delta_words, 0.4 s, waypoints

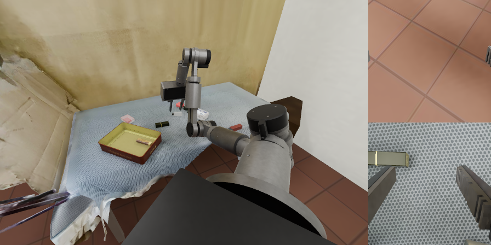R -43 423 713, -16 93 33, 94 4 34, 48. L -639 764 -131, -63 69 36, 50 1 86, 92. Base. Head -59 35. Camera 536, 0 58 81, 100 0 0

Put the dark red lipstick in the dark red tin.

R right 178 down 9 away 38 tipnear 6 cw 42 tipleft 6 L right 0 tipaway 0 B500500500 E501500
